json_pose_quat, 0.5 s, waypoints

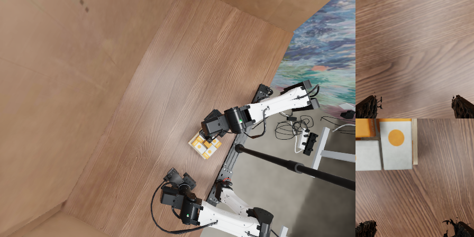R 219 -28 198, 6 9 -99, 94 -33 3, 61. L 236 293 162, 12 -4 -99, -33 -94 0, 61. Camera 366 72 964, 3 -6 -100, -90 -44 0
{"right": {"position": [0.219, -0.028, 0.198], "rotation": [0.019, -0.815, -0.577, -0.048], "gripper": 0.061}, "left": {"position": [0.236, 0.293, 0.162], "rotation": [0.010, 0.984, -0.167, 0.062], "gripper": 0.061}}

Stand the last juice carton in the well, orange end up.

{"right": {"position": [0.218, -0.057, 0.193], "rotation": [0.026, -0.810, -0.585, -0.037], "gripper": 0.062}, "left": {"gripper": 0.062}}
